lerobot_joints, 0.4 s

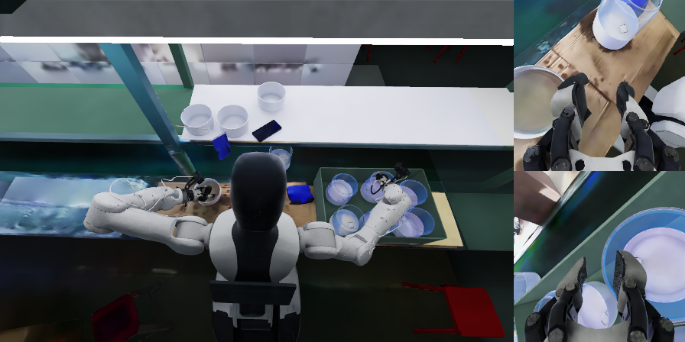R joints -83 -43 134 -79 -24 1 62, 426 -684 243, 82 -11 -56, -43 -75 -49, 33. L joints 89 32 -50 -128 10 -29 21, 284 252 256, 37 -74 -56, -75 -59 29, 33. Camera -184 -25 1356, 49 3 -87, 3 -100 -1
{"right_j1.pos": -83.0, "right_j2.pos": -43.1, "right_j3.pos": 134.1, "right_j4.pos": -78.7, "right_j5.pos": -23.8, "right_j6.pos": 0.8, "right_j7.pos": 62.4, "right_grip.pos": 28, "left_j1.pos": 89.3, "left_j2.pos": 31.7, "left_j3.pos": -50.0, "left_j4.pos": -128.1, "left_j5.pos": 10.4, "left_j6.pos": -28.5, "left_j7.pos": 21.2, "left_grip.pos": 28}

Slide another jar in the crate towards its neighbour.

{"right_j1.pos": -91.7, "right_j2.pos": -47.7, "right_j3.pos": 145.3, "right_j4.pos": -92.7, "right_j5.pos": -25.4, "right_j6.pos": 7.7, "right_j7.pos": 67.4, "right_grip.pos": 28, "left_j1.pos": 89.3, "left_j2.pos": 31.7, "left_j3.pos": -50.0, "left_j4.pos": -128.1, "left_j5.pos": 10.4, "left_j6.pos": -28.5, "left_j7.pos": 21.2, "left_grip.pos": 28}
